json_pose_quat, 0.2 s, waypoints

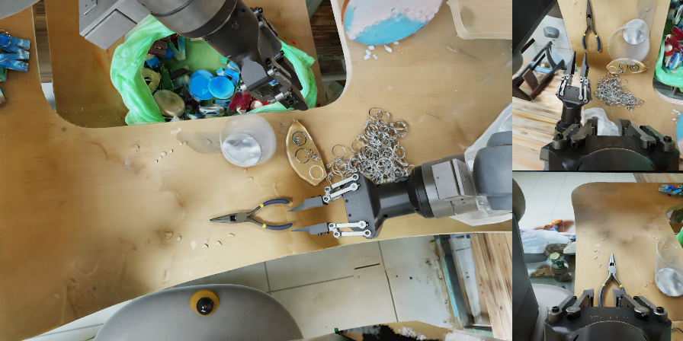R 249 -65 49, -5 72 -69, 100 8 1, 26. L 367 -18 232, -18 -71 -68, 96 1 -27, 28. Camera 158 188 720, 23 -28 -93, -10 -96 26
{"right": {"position": [0.249, -0.065, 0.049], "rotation": [0.285, -0.623, -0.677, -0.271], "gripper": 0.026}, "left": {"position": [0.367, -0.018, 0.232], "rotation": [0.183, 0.608, 0.686, -0.355], "gripper": 0.028}}

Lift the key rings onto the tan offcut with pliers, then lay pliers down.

{"right": {"position": [0.247, -0.067, 0.053], "rotation": [0.285, -0.624, -0.677, -0.268]}}
